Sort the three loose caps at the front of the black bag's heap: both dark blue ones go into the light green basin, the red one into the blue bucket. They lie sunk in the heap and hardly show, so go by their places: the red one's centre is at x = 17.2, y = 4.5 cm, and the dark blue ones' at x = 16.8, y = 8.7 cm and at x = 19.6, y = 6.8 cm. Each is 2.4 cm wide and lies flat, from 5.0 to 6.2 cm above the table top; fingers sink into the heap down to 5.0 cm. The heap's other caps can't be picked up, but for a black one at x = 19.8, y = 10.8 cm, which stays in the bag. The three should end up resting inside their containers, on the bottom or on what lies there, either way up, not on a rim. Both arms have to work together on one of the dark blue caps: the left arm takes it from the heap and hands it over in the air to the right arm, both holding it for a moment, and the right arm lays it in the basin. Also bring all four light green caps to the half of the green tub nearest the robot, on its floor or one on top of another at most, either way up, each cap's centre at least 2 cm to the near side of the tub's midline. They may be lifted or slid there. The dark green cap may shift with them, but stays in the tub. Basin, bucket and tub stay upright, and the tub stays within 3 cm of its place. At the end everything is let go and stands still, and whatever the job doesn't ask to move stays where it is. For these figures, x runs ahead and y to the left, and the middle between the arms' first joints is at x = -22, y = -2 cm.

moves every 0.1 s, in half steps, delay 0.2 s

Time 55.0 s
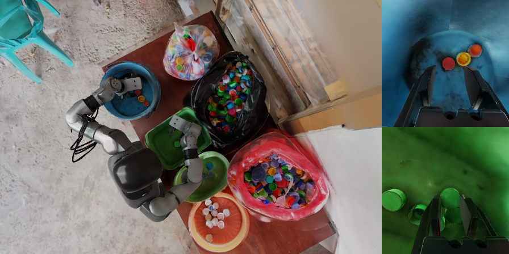C586 R495861273479597512551500586023e503803224 L441844314545589508518499402042e394795278

R501514489 L546388532506524460522
R500498488 L549418532506534473521
R498484487 L535448524502528485510
R496474486 L512478511500514496506
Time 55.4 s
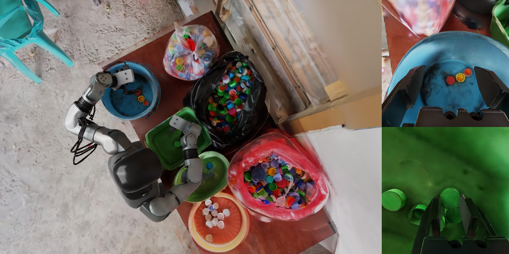C586 R496861273479597512551500586023e503803224 L447823319568572510516499401074e393795276

R492466493 L500494504
R493478496 L491506500
R495490497 L493506501
R496500495 L492506502
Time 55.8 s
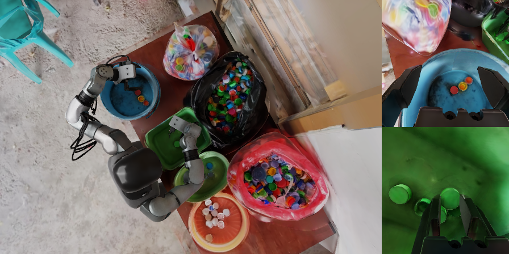C586 R496857272481598511552500585023e505802223 L451818321573568505506500400081e396793280

R497500496 L492506502
L493506501
L493506501
L493506501
